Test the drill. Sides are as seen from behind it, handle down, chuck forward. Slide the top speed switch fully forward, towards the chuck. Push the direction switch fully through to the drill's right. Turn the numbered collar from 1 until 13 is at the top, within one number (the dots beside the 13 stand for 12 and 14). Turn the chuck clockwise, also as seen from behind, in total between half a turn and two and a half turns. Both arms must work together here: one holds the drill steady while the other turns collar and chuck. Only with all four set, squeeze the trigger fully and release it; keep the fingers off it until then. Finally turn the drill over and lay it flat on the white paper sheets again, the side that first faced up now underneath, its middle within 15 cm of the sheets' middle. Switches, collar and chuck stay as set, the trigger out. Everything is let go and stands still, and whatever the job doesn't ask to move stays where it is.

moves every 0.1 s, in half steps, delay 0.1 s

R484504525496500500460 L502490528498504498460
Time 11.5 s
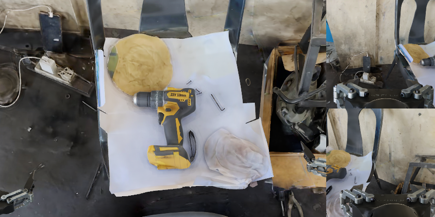C576 R586769307471560575594502535104e590727161 L418770290513561578599501484103e442728148

R468508549494502497460 L505482557494510495460
R459500559496500498460e587510556 L506474567496512496460e371504549
R449502552492500497460e673436570 L512474563494516495460e307422543
R442514541484500495460 L519484556486522495460
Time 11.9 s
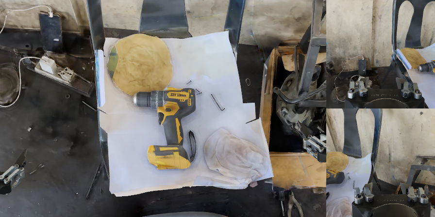C576 R581769316474562574595502532058e602728171 L419765300520562576597496478057e424728156

R439522529482500494460e671414628 L520492546484524495460
R438522525484500495464e622446639 L520488546486520495465
R431516526486500495477 L524484550488520495478e387418596
R431512526486500495492 L528484549488520495493
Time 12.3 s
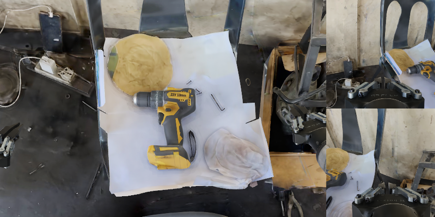C576 R570773323478571567596502529005e633715195 L425761311535567566592488463004e391710171

R429510526488500497500e534508642 L528486545488518495500
R432514524488500495500e516518638 L534482545489518493500e435420603
R436514522488502495500 L532482545491518493500e443408603
R434514520490502497500 L530488541490518495500
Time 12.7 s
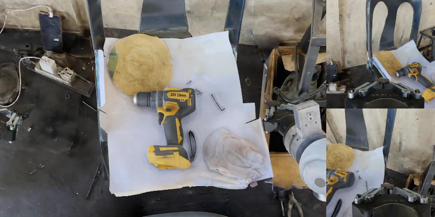C576 R556777327482578559596502527000e638718222 L433757321547569555585480452000e376695192

R428516518490502497500e466546609 L537488535488520495500
R430518516488502497500e461542603 L537486535490518495500
R432516516490502497500 L537488535490518495500
R433520512488502497500 L539490532488518495500
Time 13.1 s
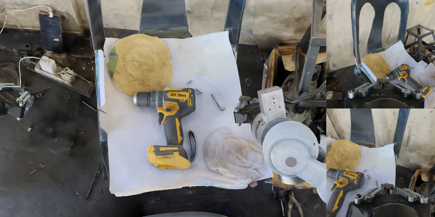C576 R543781330485584553597502524000e631728243 L442753328558569543577472442000e370676213

R433522508486502497500e439538581 L537492531488518495500
R437522510488502495500e441526581 L540492530489518493500
R435526508488502495500 L542492530489520493500
R435528504488504497500 L542492528490518495500
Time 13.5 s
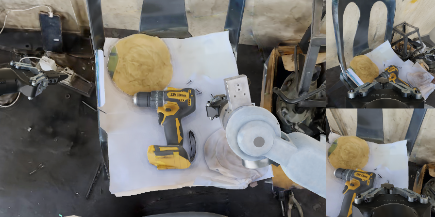C576 R529785331488588545597502522000e618736259 L452750334567569528566463435000e373660235

R437528504486504495500e469442624 L542494528491518493500
R441528509487504493500e466426632 L546494524489520491500e547466599
R451524514491502493500 L540498526489518493500e550472593
R453532508489502493500 L534502521488520495500
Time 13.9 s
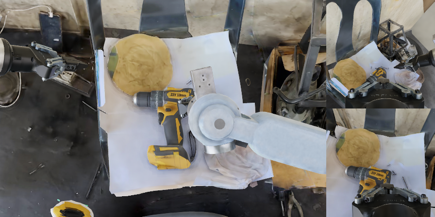C576 R516791331491593536598502519000e608730279 L462748338574566513553454429000e381654253

R456534502486504495500e446470565 L533504517489520493500
R463528509488504495500e451472554 L531504517491518493500
R481518508494504495500 L517504514494510497500
R486518505496504498500 L513506509496506498500
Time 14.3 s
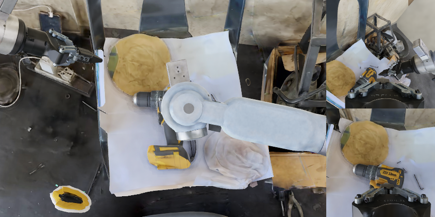C576 R507797331495596528598500517000e599725290 L469748341578563498541446426000e390653268

R488520501494502497500e481474528 L514506503496506498500
R488522501494502497500e483464535 L516508501496506498500
R493514509 L514504503498506498500
R492512503498500498500 L510504503
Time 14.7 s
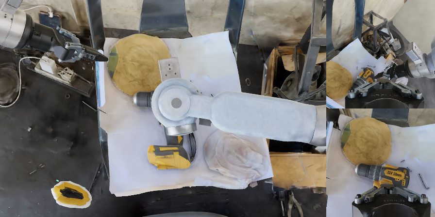C576 R504800331496597525599500516000e595722295 L472749341579561493537444426000e393654273

R492510501496500500500e488468525 L508504503498504498500
R494510501e489458531 L506504501e515498515
R499506510500502498500 L506504503498502498500
R496508502 L504502500498504500500
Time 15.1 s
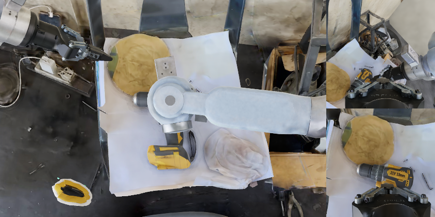C576 R502803331496597524599500516000e593717299 L474749342579560490534442426000e395655275

R494508501498500498500e486470521 L506502501
R498506500e490470519 L504504500
R503500508
hold
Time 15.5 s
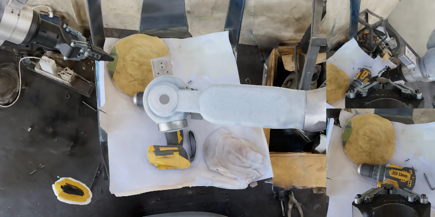C576 R501804331497597523599499516000e591714302 L474750341579560488533442426000e397655277

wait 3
R505514494
R509528489
R509536485
R505534486e493488509
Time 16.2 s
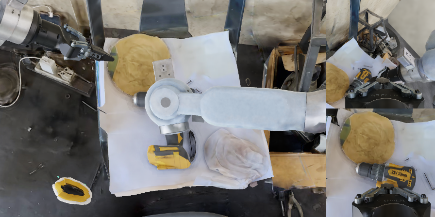C576 R502807330497597523599499516000e591714301 L474750342579560488533442426000e397655277

R503522490e491478515
R504512496
R502510496
R500512496
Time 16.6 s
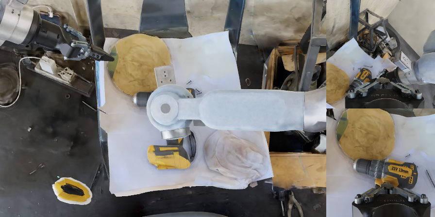C576 R503811329497597523599499515000e591712302 L474750342579560488533442426000e397655277

R500510496e491488509
R501508494e491488509
R502498496
R502488498
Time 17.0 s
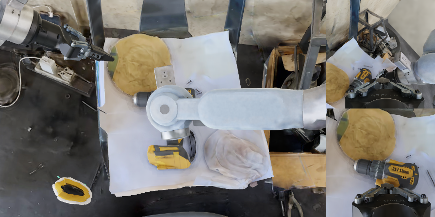C576 R503811329497597523599499515000e590710304 L474750342579560488533442426000e397655277

R503472484498500498540
R502458472500500500540e505466510
R502466458500498502540e507468511
R506482454502498500540
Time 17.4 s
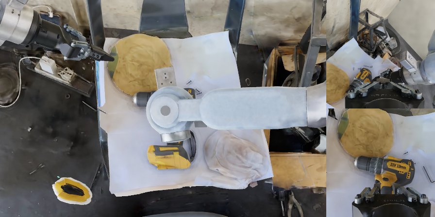C576 R504806326498597523599499515033e591707305 L474750342579560488533442426000e397655277

R508494455500498498527
R502496472498498500516
R502500476e495474510
R504500474e493470513
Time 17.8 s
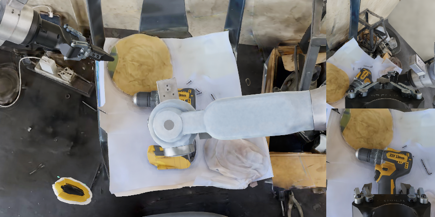C576 R505805319498597523599498515066e592705305 L474750342579560488533442426000e397655277

R502496478
R502498482
R501500484
R503500486e491476511
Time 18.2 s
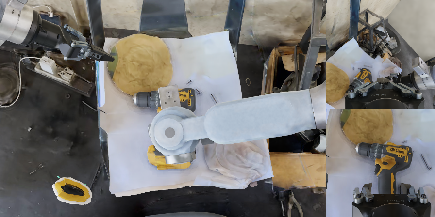C576 R505804316498597523599499515067e591701306 L474750342579560488533442426000e397655277

R503502484e487470513
R501498488
R501500486
R501498490
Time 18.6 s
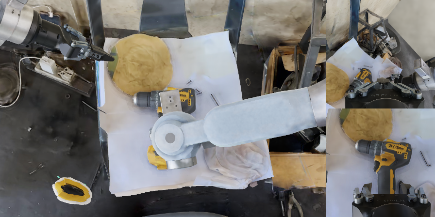C576 R506805313498597523599499515067e590697308 L474750342579560488533442426000e397655277

R500498496e493488505
Re493488505
hold
hold
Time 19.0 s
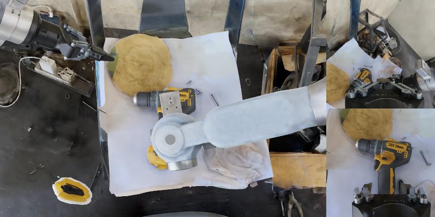C576 R506804313498597523599498515067e589696308 L474750342579560488533442426000e397655277

hold
R500514498
R500528496
R504538496
R504540496
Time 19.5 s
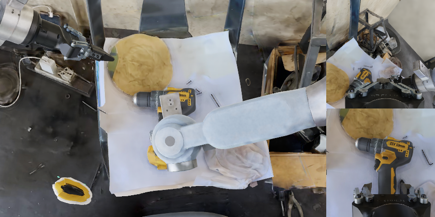C576 R506807312498597523599499516067e589697308 L474750342579560488533442426000e397655277

R504540496e486510501
R502538496e484510503
R504522498500500498460
R502508500500500498460
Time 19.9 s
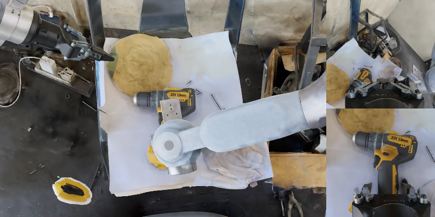C576 R506814312498597522599499516062e587699308 L474750342579560488533442426000e397655277

R500504498500500500460
R502504498500500500460
R502504498500500500460
R502504498500500500460
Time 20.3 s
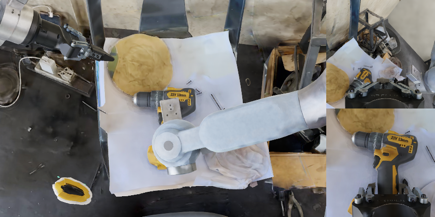C576 R506815312498597523599498515049e587699308 L474750342579560488533442426000e397655277

R502494498
R502484498
R502456500503496506490
R497430506507490515490
R495424514514484523490
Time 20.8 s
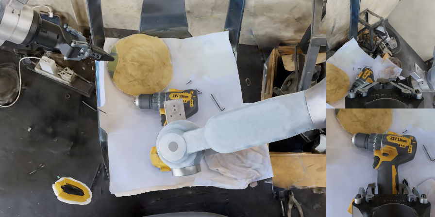C576 R508811311496597523599500517049e591697307 L474750342579560488533442426000e397655277

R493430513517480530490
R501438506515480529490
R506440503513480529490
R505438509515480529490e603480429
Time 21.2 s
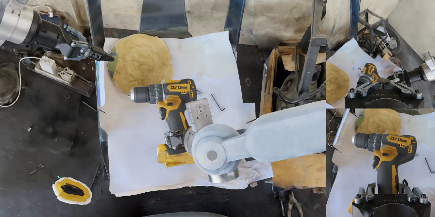C576 R508798313474591531594517530047e608689300 L474750342579560488533442426000e397655277

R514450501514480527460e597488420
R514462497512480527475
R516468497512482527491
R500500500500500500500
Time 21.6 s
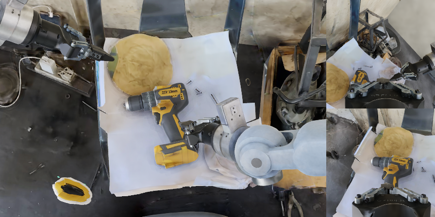C576 R509787315450579534582532547000e626685286 L474750342579560488533442426000e397655277

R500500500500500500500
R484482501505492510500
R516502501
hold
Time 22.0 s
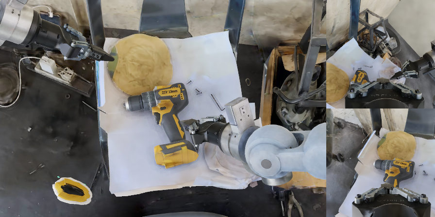C576 R509786315447577535581534548000e629684283 L474750342579560488533442426000e397655277

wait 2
R498492498495500490540
R496482496492502481540
R486476503492502477540
R488492499488502473540
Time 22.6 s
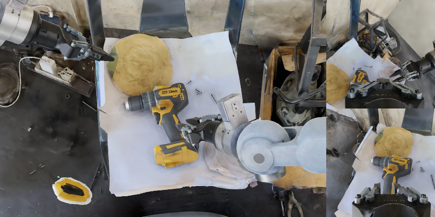C576 R510785314455584531585528545033e625683287 L474750342579560488533442426000e397655277

R486510503488504473527
R487524507488504473516
R489538507488504475500
R491544511492504477500e434532538
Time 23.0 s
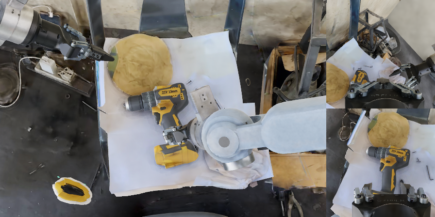C576 R508789313474594523590515541066e611683299 L474750342579560488533442426000e397655277

R495550508494504481500e448542525
R496554502491504485500
R497554506495502491500
R499554508
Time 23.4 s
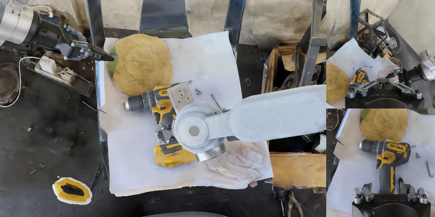C576 R506799314486597518592506538066e600689305 L474750342579560488533442426000e397655277

R504550500
R502540498
R500536498e501534492
R502538498e501536492
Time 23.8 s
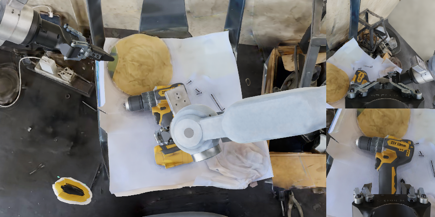C576 R506807314487597518592506538066e597694306 L474750342579560488533442426000e397655277

R503538494
R500536498
R500524498500500500460
R502510500500500500460
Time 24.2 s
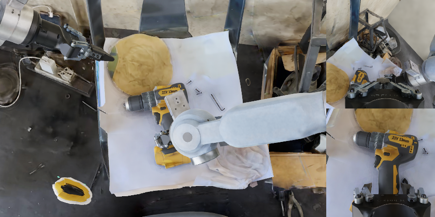C576 R506814314486597518592506538062e596699305 L474750342579560488533442426000e397655277

R504504498500500500460
R502502496500500500460
R500502496500500500460
R500502496500500500460
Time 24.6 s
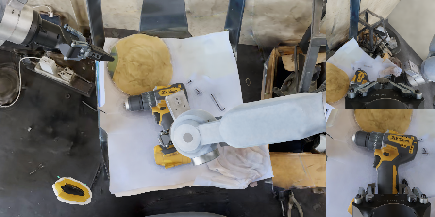C576 R506815314486597518592506538050e596699305 L474750342579560488533442426000e397655277

R502492496
R502482496
R500454500503498508490
R497428506507494517490
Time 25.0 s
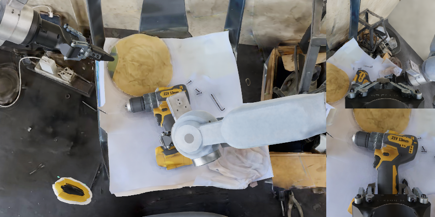C576 R507813313486597518592506538050e598698304 L474750342579560488533442426000e397655277

R493444509507496513490
R491444511510492519490e557490467
R495436510515488529490e585490443
R503428508515490533490
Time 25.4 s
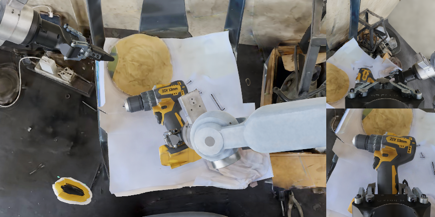C576 R508803314474594522589515543049e609694298 L474750342579560488533442426000e397655277

R500430502515488533490
R504434504515486533490
R507438509515488533490
R509448507517488534490
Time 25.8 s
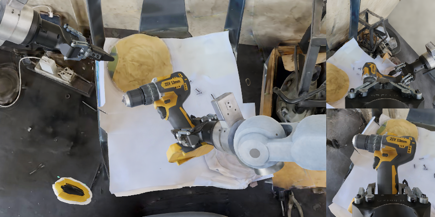C576 R510792314451583527579530553049e628689283 L474750342579560488533442426000e397655277

R507452507517490534490e558494415
R510468503515490531490e545502426 L516512497
R508478505515490533490 L535526495
R509492509515490533490 L545532488
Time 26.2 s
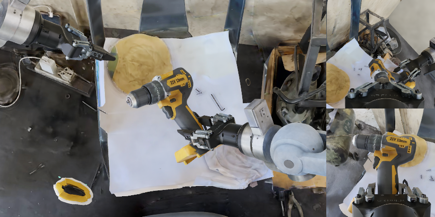C576 R512785313431566529566540564049e638688268 L476751342579560489534442426000e397655278

R514510503515490531490 L543532488
R510510505510494519490 L539528489
R503502508503500506490 L535524489
R493484509 L529520493
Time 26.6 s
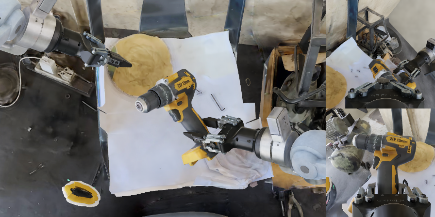C576 R515788313420553529555546570049e640690263 L484757340579560489534442426000e399658281

R487478507 L516510495
R487480507 L512508495
R487480507 L512510497
R489480507 L514510495
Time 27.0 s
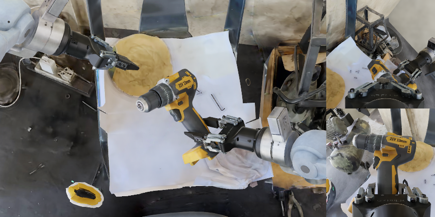C576 R515788313420553529556546569049e640690263 L488760340579560489533442426000e400659282

R489480507 L512508495
R489480507 L512506497
R487480507 L510506497
R487480507 L510506497
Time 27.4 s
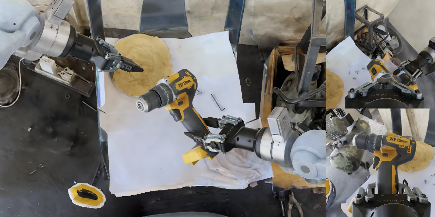C576 R515788313420553529556546570049e640690263 L490761339579560488533442426000e401660283

R491484505 L510508497
R491486505 L508504497
R491486505 L504502496
R491486505
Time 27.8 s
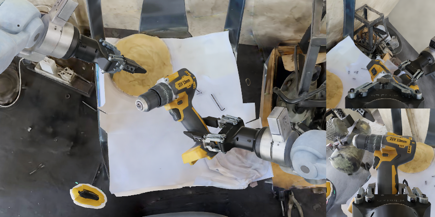C576 R515787313420552529555546570049e640690263 L491762339579560488533442426000e402660283

R491486507
R491486507
R494488503
R494490503
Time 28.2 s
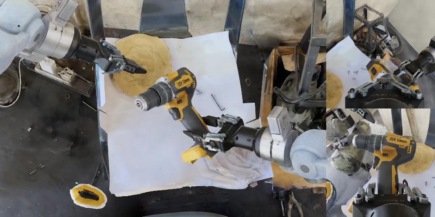C576 R514787313420552530555546570049e640690263 L491762339579560488533442426000e402661284

R494490503
R496490504 L515518513498500498500
R496490504 L530538525498500496500
R496490504 L540552528498500496500
R494490503 L538552527499498494500
R494490503 L541550516499498492500
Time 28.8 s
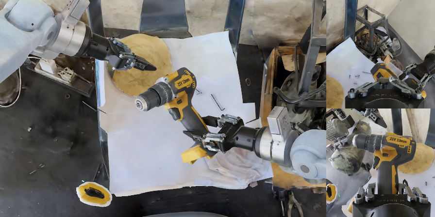C576 R514787313420552530555546570049e640690263 L498770343581558488532440426000e407667289

R496492504 L542550504499496492500
R496494504 L531532491499498494500
R496494504 L518516480
R498494504 L509504485
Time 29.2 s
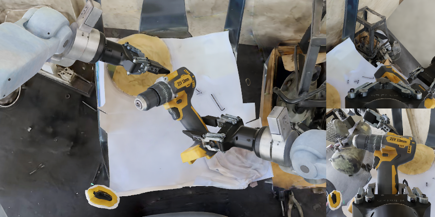C576 R514786314419551530555546570049e640690263 L504777344584554489530439427000e411675292

R498494504 L508502483
R498494504 L504498480
R495494506 L500494478
R497494506 L496492478
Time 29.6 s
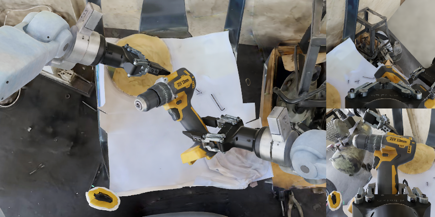C576 R514786313419551529555546570049e640690263 L504777343584554491531439427000e409675291

R499496508 L496492478
R499496508 L498492478
R501496510 L498494480
R501498510 L497496484
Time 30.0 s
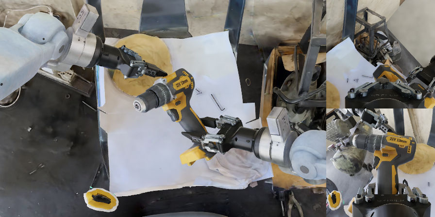C576 R513786312419551529554546570049e640690263 L503776342584554491531439427000e408674290

R503498510 L497496486
R503498510 L486490499
R503498512 L475486510
R503498510 L459472506e478490482
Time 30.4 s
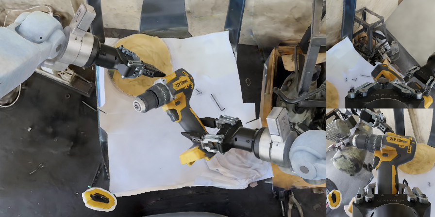C576 R513786313419551529554546570049e640690263 L501774341584553489529438427000e407673289

R501498508 L448460497e463478469
R501498506 L457456486
R501498506 L470462475
R501498506 L484480480
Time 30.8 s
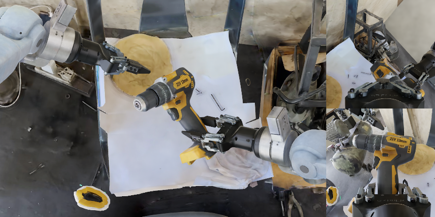C576 R513786313419551529554546570049e640690263 L493767340584553490530438427000e401669285

R501498506 L493492493
R501498506 L498500496
R501498506
R500498504
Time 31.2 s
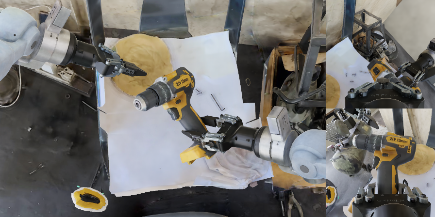C576 R514786313419551529554546570049e640690263 L491766339584553489530438427000e399668283

hold
hold
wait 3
L504490496508486501540
L507480493516474503540
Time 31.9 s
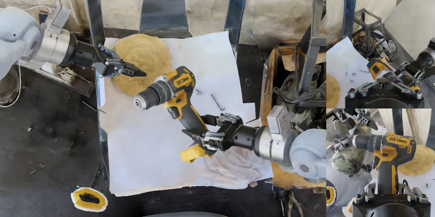C576 R514786314419551530555546570049e640690263 L491766339584554492532439427004e398667281

L514474481520472500540
L520476478520472500540
L518486476518472500528
L518490474520472500516
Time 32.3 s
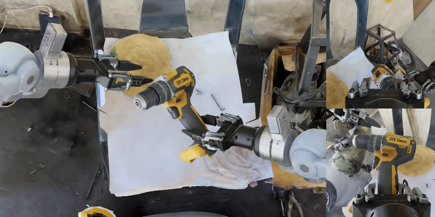C576 R514786314419551530555546570049e640690263 L492763338581555518549451428057e388664269

L516502473518472500505
L517506469518472500500
L517516469518472500500
L517522467514476499500
